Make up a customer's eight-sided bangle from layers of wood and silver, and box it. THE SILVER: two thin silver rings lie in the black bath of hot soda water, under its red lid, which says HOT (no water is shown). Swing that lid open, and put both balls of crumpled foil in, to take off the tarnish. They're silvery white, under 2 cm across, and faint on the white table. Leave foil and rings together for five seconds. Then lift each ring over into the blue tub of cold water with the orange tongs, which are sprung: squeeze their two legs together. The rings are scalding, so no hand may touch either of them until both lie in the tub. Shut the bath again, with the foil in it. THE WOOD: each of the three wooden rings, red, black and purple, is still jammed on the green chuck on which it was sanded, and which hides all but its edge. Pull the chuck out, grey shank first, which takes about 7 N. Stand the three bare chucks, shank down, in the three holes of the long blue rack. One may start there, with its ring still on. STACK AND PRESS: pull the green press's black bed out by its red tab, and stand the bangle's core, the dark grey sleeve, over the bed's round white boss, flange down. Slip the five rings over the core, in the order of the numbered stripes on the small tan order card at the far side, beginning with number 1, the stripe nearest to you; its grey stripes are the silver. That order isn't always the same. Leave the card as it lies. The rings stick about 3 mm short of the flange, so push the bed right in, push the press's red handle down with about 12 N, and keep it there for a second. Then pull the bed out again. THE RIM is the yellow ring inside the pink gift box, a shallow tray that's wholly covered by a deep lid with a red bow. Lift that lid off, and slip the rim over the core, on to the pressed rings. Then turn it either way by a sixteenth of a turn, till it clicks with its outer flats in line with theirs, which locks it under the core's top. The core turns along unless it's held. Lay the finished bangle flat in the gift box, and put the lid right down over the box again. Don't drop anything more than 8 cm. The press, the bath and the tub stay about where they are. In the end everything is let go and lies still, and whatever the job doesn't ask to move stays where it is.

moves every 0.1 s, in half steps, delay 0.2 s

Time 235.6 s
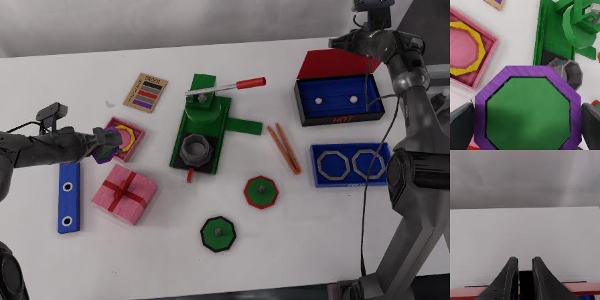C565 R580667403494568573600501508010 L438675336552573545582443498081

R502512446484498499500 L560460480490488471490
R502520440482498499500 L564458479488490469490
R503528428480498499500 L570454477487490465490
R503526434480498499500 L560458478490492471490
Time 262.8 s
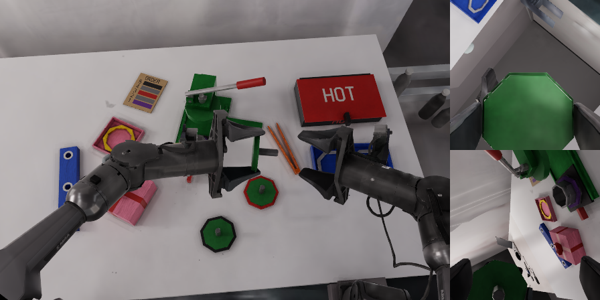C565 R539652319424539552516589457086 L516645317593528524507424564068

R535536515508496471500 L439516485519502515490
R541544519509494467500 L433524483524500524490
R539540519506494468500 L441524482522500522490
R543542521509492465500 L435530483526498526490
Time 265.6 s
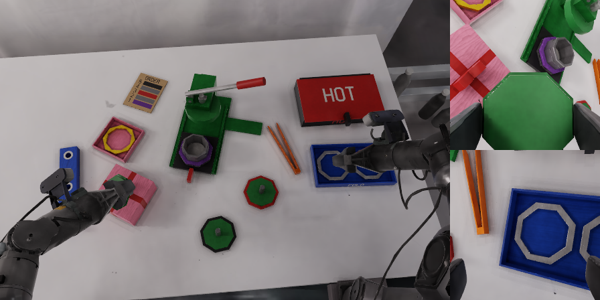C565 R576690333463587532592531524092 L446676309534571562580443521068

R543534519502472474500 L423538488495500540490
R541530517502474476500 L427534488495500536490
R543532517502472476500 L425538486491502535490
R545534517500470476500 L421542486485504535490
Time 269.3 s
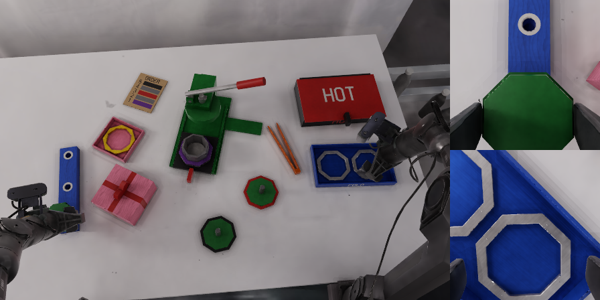C565 R596710340484597516569500573092 L406702302493591541599500517068

R498522496498498502500
R502516506506498498500
R502510504506498496500
R498508500
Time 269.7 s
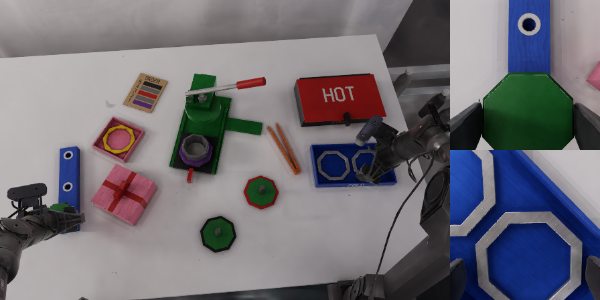C565 R596713340483598513568502573092 L406702302493591541599500517068

R494506494
R493504491
R493504491498500504478
R493504491498500504478
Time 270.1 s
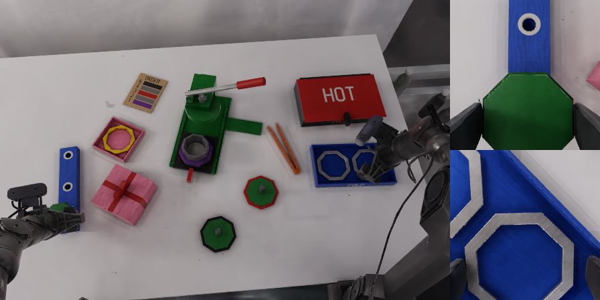C565 R597714341485598516568499573092 L406702302493591541599500517068

R494504494500500502489
R494504494498500502489
R494504496498500502489
R496504496
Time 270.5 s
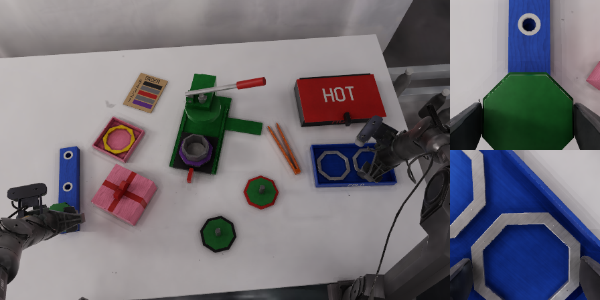C565 R596714341484598516568499574081 L406702302493591541599500517068

R496504496
R496504496
R498502496
R486476497
R474448498498504502490
R470432500
R454436503500504498490
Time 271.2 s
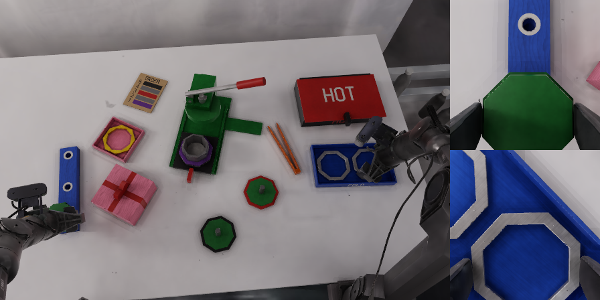C565 R595713340484597515568500573081 L406702302493591541599500517068

R439450505502504496490
R427460505502506496490
R424470500502506496490
R422474498502506496490
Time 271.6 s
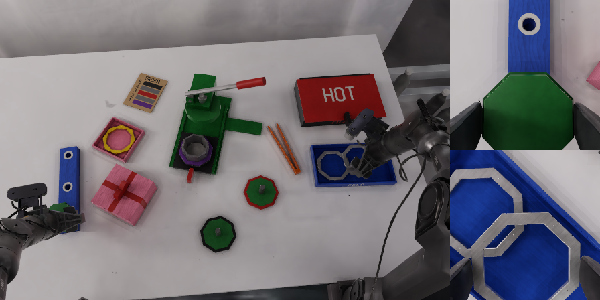C565 R585706340483597514570502571081 L406702302493591541599500517068

R422476500504506496490
R422476502506506496490
R423476508508506497490
R423476510510506499490
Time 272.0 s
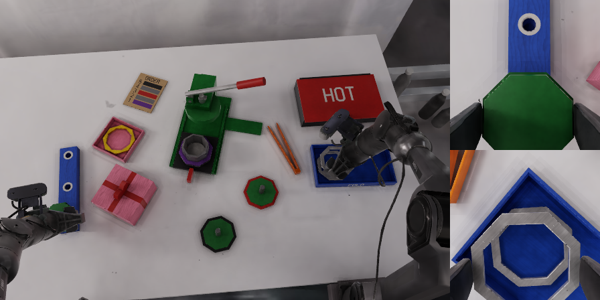C565 R570704337483598512572504569081 L406702302493591541599500517068

R421476510510504499490
R419474512510504501490
R419474514510504501490
R418472518510504501490
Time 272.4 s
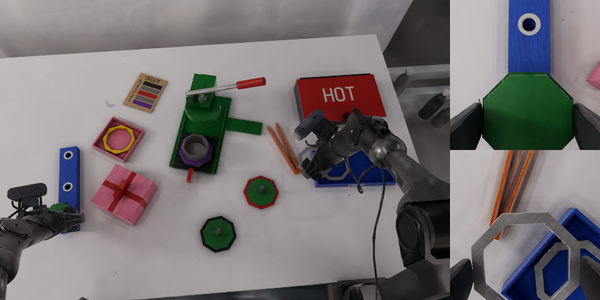C565 R556703336483598513574504567081 L406702302493591541599500517068

R416468524512502501490
R416468528512502501490
R416474528510502503490
R416476528508504503490
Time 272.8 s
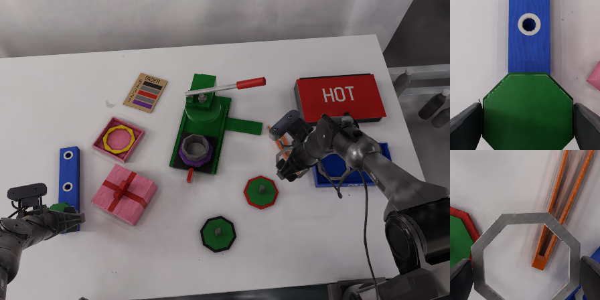C565 R542701336482597515574504567081 L406702302493591541599500517068

R414476526506504502490
R414474526506504500490
R414476526506504500490
R416476526506506500490
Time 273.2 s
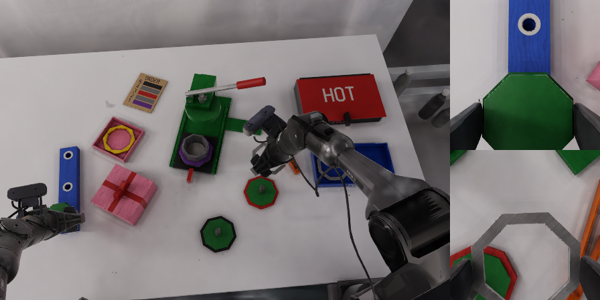C565 R527699338481597516575504565081 L406702302493591541599500517068

R416476528506506500490
R416474528506506500490
R416474528508508501490
R414472528508508503490
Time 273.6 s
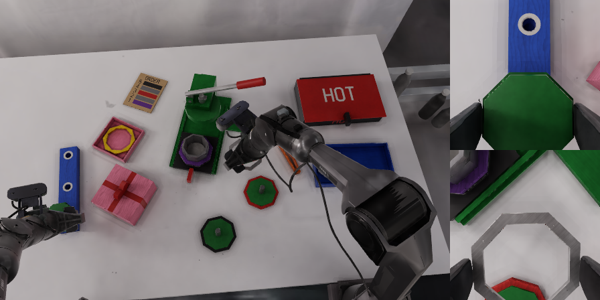C565 R513698340481597517577504563081 L406702302493591541599500517068

R416474528510510503490
R424474526510510503490
R444476524508508503490
R454482521508506503490 L502500502
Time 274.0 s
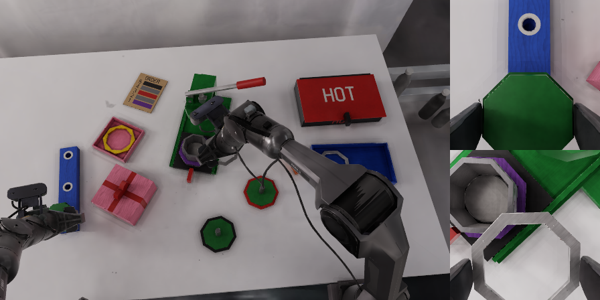C565 R498697343481596520580504560081 L406702302493591541599500517068

R462486521508506503490
R464488521508506503490
R468488520508506503490 L502500502
R473486516508504503490
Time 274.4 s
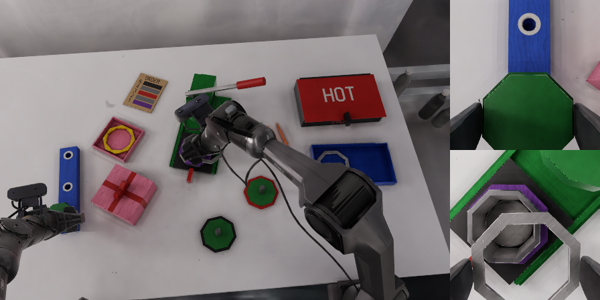C565 R491697345480596521582504557081 L406702302493591541599500517068

R477484516508504503490 L502500502
R479484516510504503490 L502500502
R479484516510504503490
R479484518510502503490 L502500502
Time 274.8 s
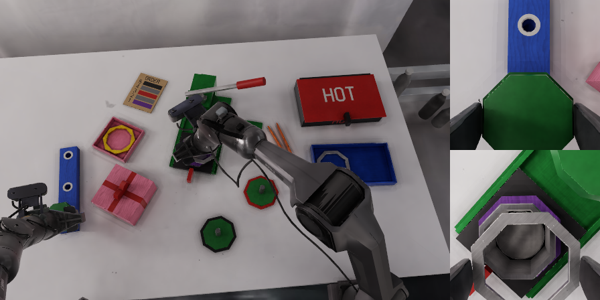C565 R487699345480595522583505555081 L407702303493591542598499518068

R479480518510502503490
R485478519510500503490
R491476517508500503490
R493476516508500503490
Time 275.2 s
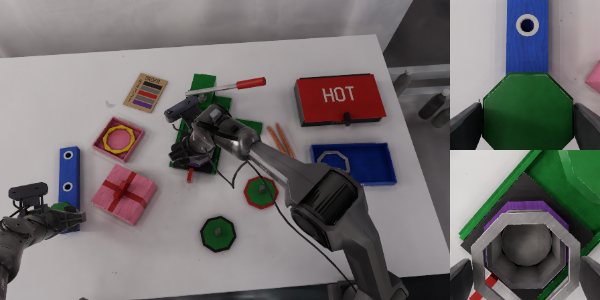C565 R485700345480595523584504554081 L407702303493591541598499517068

R493478516508500503490
R495478514508500503490
R495482512506500500490
R497488508
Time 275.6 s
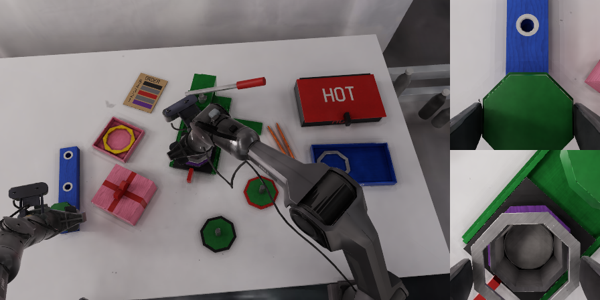C565 R484699346480595524584504554081 L407702303493591541598500517068

R498490504
hold
hold
hold
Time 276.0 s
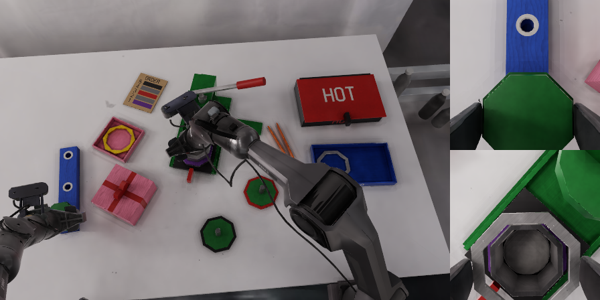C565 R483697348479594526584503554081 L407702303493591541598500517068

hold
R502504498
R502508496
R502514496498500498490
R502518496
R502520498498500498490
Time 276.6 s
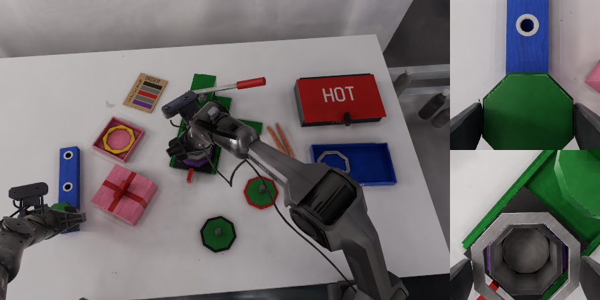C565 R484697347480594526584503554081 L407702303493591541598500517068

R502526498496500498490
R502528496496500496490
R502528496
R502524496
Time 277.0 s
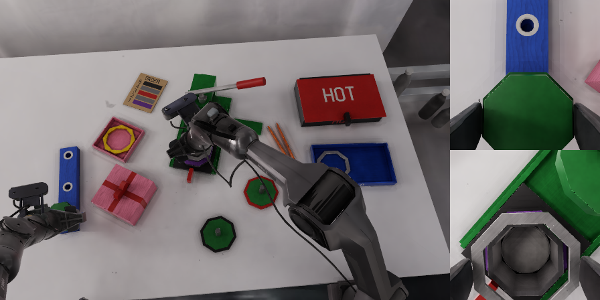C565 R484699347481595525584503554081 L407702303493591541598500517068

R500520500
R496518504
R496524504496498498490
R496528504492498495490
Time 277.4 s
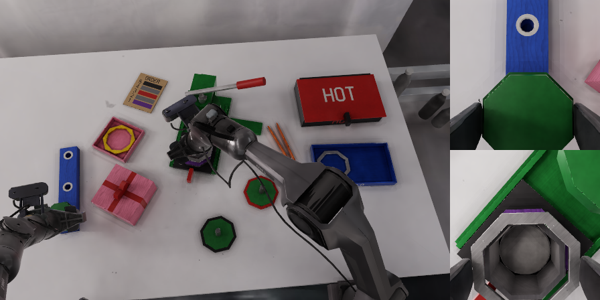C565 R484701347482595525584502554081 L407702303493591541598500517068

R498528500492498493490
R500524498490500493490
R500522498492500493490
R500520496492500495490
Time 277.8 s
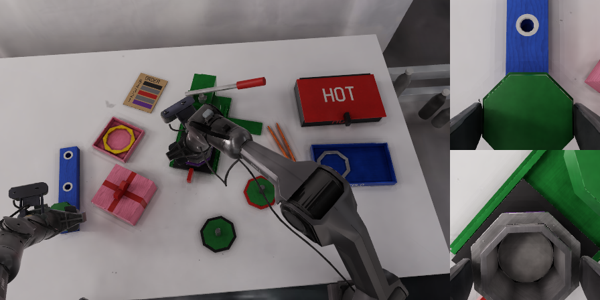C565 R483704348484596522584501554081 L407702303493591541598500517068

R500516496494500498490
R498510496
R498506496
R498506496
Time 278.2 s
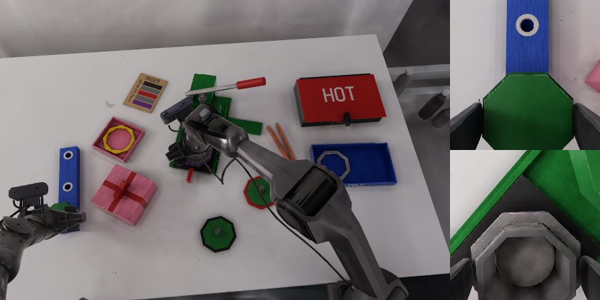C565 R483706348487597520584500554081 L407702303493591541598500517068

R498504496
R498504496
R500504496
R500504498
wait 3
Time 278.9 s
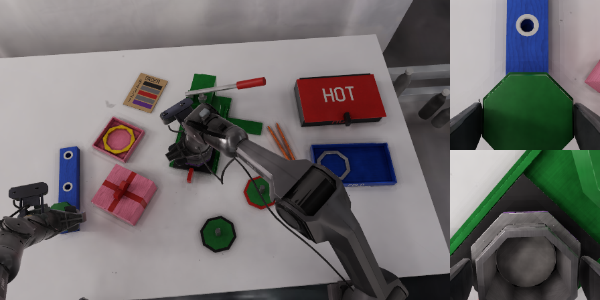C565 R483707348487597520584501554081 L407702303493591541598500517068

hold
R500500500500500500514
R500500500500500500512
R500500500500500500507
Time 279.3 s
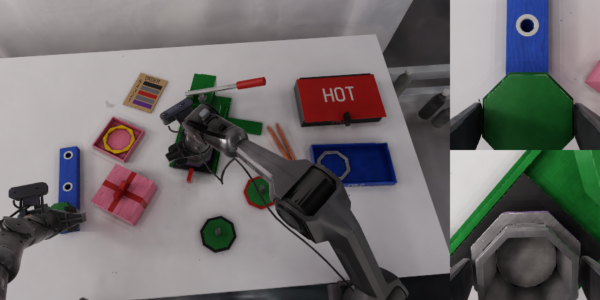C565 R483707348487597519584501554081 L407702303493591541598500517068

hold
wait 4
R504470498
R506440496
R508420497
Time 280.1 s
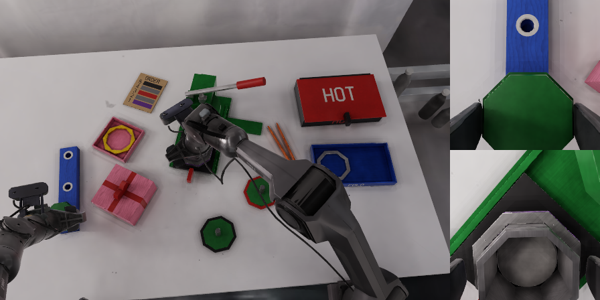C565 R483707347487597519584501554092 L407702303493591541598500517068

R527418486504504500500
R546428473506508500500 L500504498498500500490
R554446470504510500500 L500504498
R565470467506512500460 L502508498496500498490
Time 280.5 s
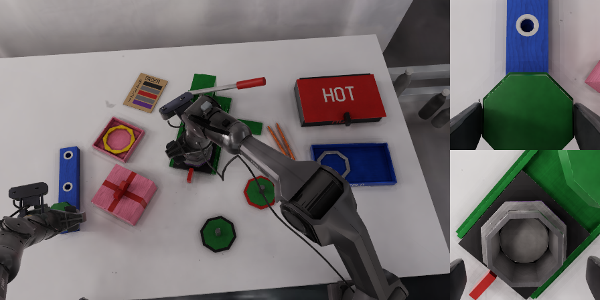C565 R486697345488598518584500554092 L407702303493591541598500517068

R571484467508512501460 L502510496494500498490
R571492467510514503460 L502512496494502498490
R571494469512514505477 L502512496
R571496467514512505491 L504512494494502498490
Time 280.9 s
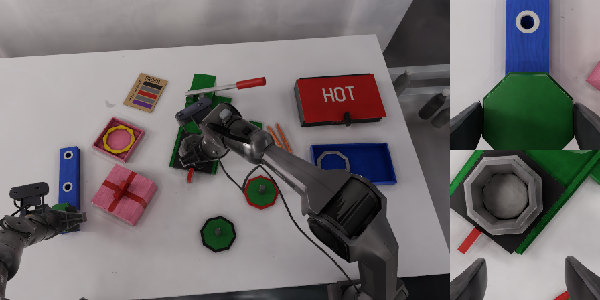C565 R496693337490598519587499550052 L407703303494592540598499518068

R569496469514512505500 L504510494494500496490
R569496469516512507500 L506508494
R569498469515512509500 L506508494
R562500473515510511500 L507506492
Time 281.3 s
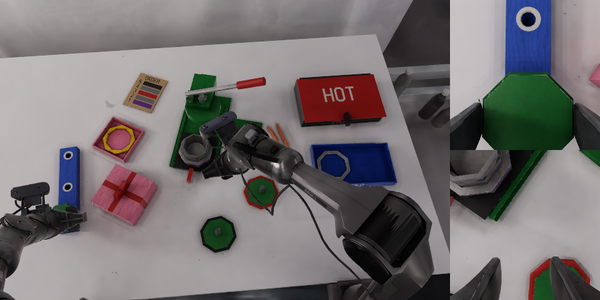C565 R508693330491597523590498544037 L407704302494592538598499518068

R543498483513508509500 L507506492
R531506490512506507500 L504508494500502500490
R523514494510504507500 L504508496
R520518496508504505500 L504508496502502500490
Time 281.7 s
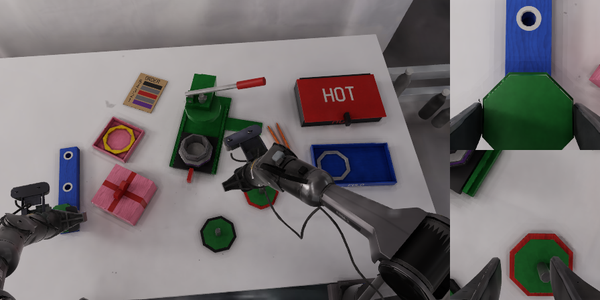C565 R518694324489595529592499539037 L407705302494592538598499518068

R516516499508502505500 L504508496502502500490
R512510501508502505500 L504508496
R510508501508502505500 L504508496502500500490
R510506501506502504500 L502506496
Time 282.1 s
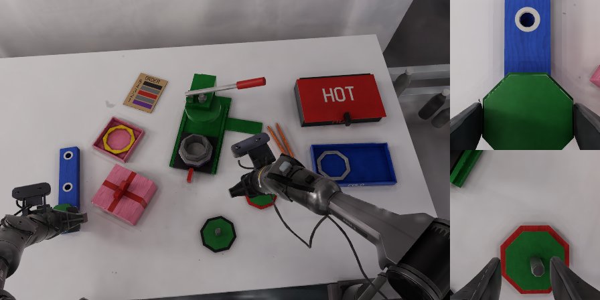C565 R521698323488594531593500537037 L407705303494592539599499516068

R510506501506502504500 L502506496504500500490
R510506501506502504500 L502506498
R508502501506502504500 L502506496
R504498502506502504500 L502504496
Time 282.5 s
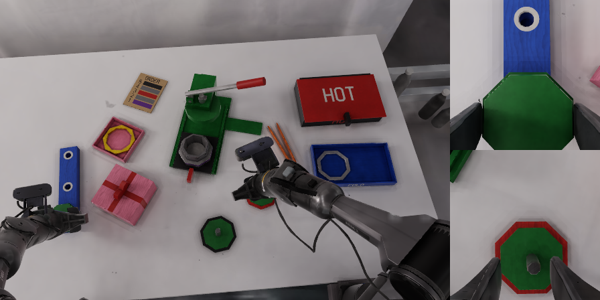C565 R523700322487594532593500537037 L407706303494591540599500515068

R502496504506502502500 L502502496
R502494506
R502494504
R500494504
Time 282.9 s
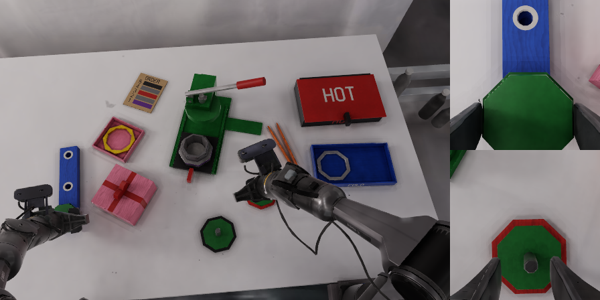C565 R524701322487594533593500535037 L407706303494591541599500516068

R500496502
hold
hold
hold
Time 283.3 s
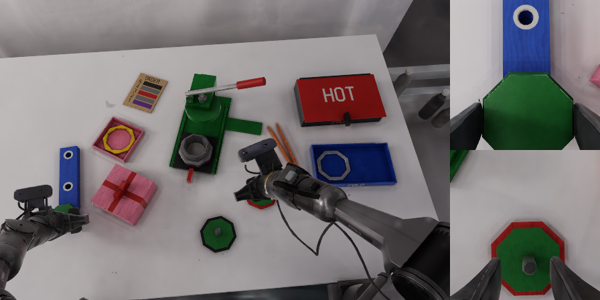C565 R524701322487593534594500535037 L407706303494591541599500516068

hold
R500524500
R502550500
R504558500
R504556500
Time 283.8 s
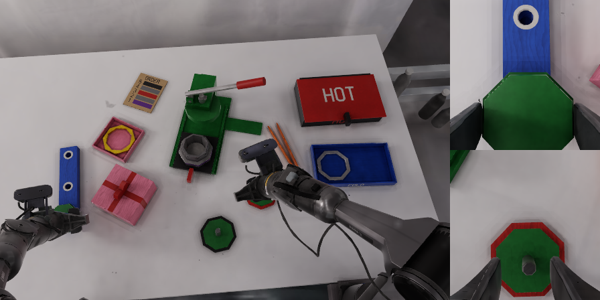C565 R524702322486592535594501535037 L407706303494591541599500516068

R504536500
R502520502
R504512500
R504510500
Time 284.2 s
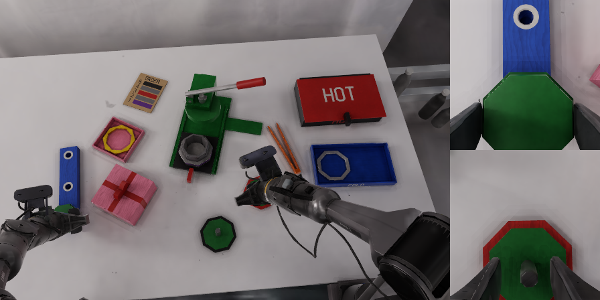C565 R524708322486592536593501536037 L407706303494591541599500516068

R504510500496500498469
R504510500496500498469
R502508500498500500484
R500504500498500500495
